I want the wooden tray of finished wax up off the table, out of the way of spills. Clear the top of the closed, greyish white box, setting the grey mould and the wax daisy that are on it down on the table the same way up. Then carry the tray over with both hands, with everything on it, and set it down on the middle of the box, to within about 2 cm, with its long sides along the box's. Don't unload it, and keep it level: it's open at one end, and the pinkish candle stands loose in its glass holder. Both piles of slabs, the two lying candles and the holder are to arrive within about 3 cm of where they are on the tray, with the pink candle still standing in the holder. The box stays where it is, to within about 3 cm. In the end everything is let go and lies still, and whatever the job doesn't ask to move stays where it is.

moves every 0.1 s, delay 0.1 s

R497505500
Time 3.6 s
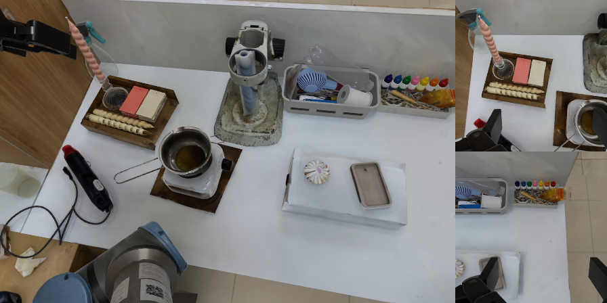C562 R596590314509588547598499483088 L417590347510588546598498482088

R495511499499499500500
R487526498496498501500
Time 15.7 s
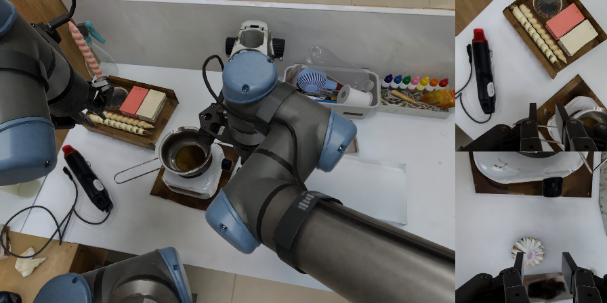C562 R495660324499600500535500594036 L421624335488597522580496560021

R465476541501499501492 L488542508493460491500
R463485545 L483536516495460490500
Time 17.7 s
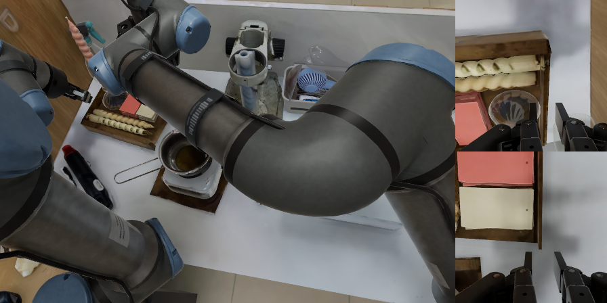C562 R443666390492600503533500594024 L382667382507594534408493539021

L500500500
L502496498
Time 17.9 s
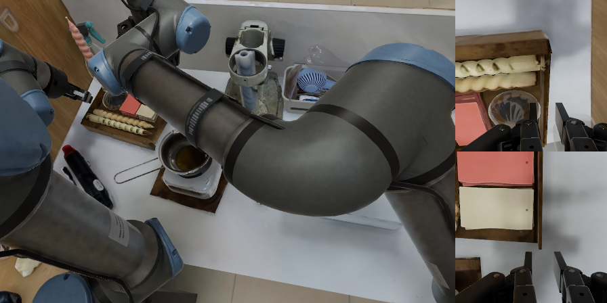C562 R443666390492600503533500594024 L382667383507594534408493538021

L502493496
L502496497
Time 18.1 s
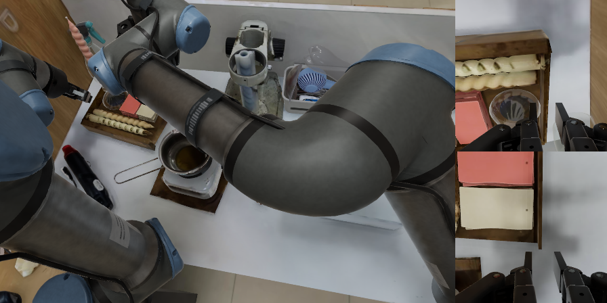C562 R443666390492600503533500594024 L382666382507594534408492538021

L502497498
hold
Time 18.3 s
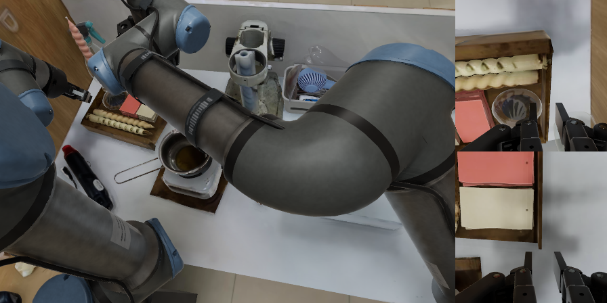C562 R443666390492600503533500594024 L383665382507594534408492538021

hold
R499507500 L500506502499500502500
R498514500 L499511504499500505500
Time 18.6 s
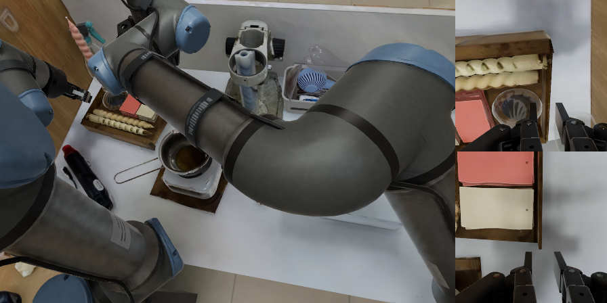C562 R443666390493600502533500594024 L383665382506594534408492538021

R496524501 L499521508499500508500
R495530501 L499527509499500509500
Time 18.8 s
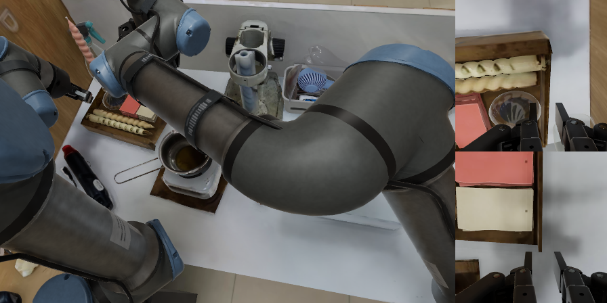C562 R442669390492600502533500594024 L383668383503594534408489539021

R496528501 L500527508499500506500
R497522500 L500521506
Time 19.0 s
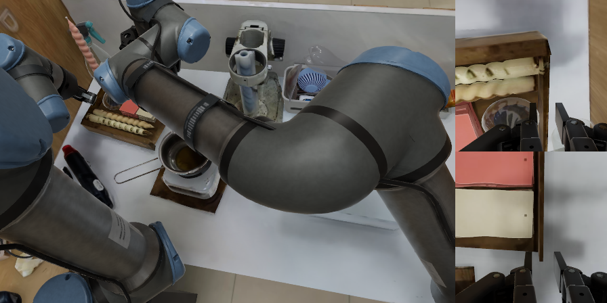C562 R441674391492600502533500594024 L382673385498594533409484539021

R498516500 L501515504
R498514500 L501513504
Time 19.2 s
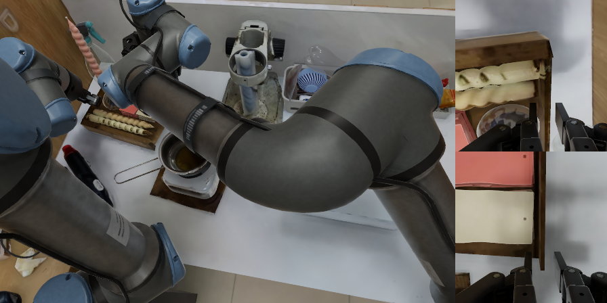C562 R441678391492600502533500594024 L382676386496594533409483539021

R500500500 L500500500
R500500500 L500500500
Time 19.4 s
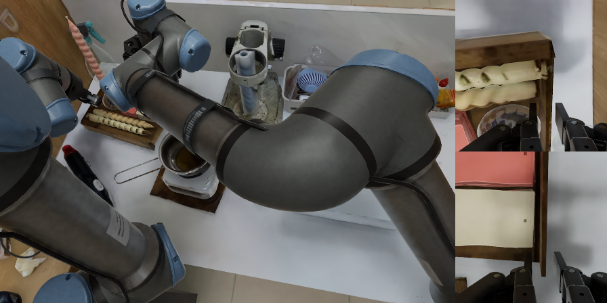C562 R441680391493600502533500594024 L382675386496594534409483539021

hold
L500498500
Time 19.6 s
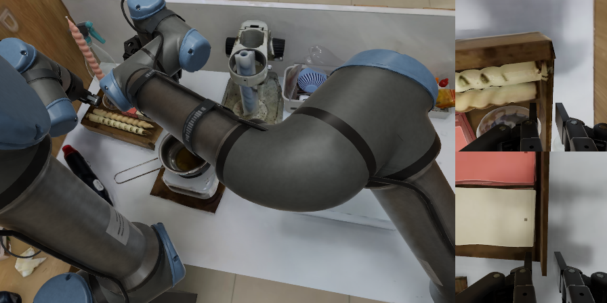C562 R441680391493600502533500594024 L382676386497594533409483539021

hold
hold
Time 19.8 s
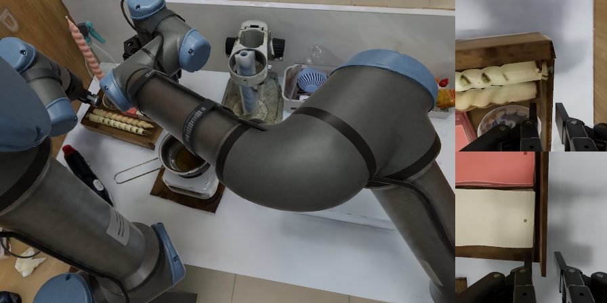C562 R441680391493600502533500594024 L382676386497594533409483539021

R500500500500500500476 L500499501501500500480
R500500500500500500476 L499500502501500500480
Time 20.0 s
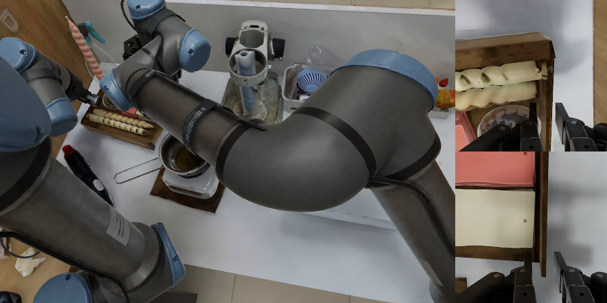C562 R441680391493600502533500594023 L382676386497594533409483539021

R500500500500500500477 L499500503501500500480
R500500500500500500492 L499501502500500500495
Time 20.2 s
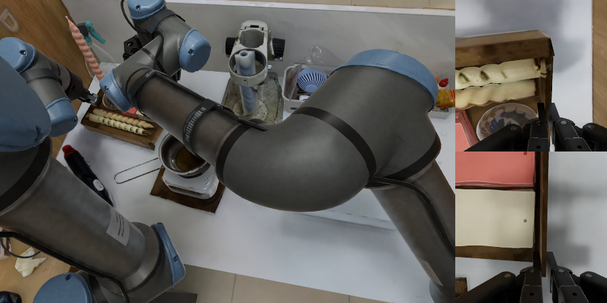C562 R441680391493600502533500594007 L382676386497594534409483539003

R500500500500500500495 L499500503
R500500500500500500495 L499500503
